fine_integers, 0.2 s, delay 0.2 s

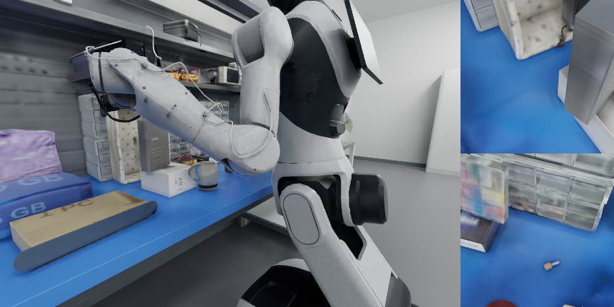R 441 -343 407, 89 31 -32, 33 -94 2, 120. L 359 438 310, 89 -38 -26, -40 -92 0, 120. Camera -326 724 298, 66 -73 -19, -74 -67 0
44117,-34316,40656,-23790,-4224,-17087,12020,35941,43764,31029,22677,-4755,17375,12020

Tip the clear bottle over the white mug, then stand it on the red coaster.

40717,-33783,37314,-24171,-6602,-14570,12020,35941,43764,31029,22677,-4755,17375,12020
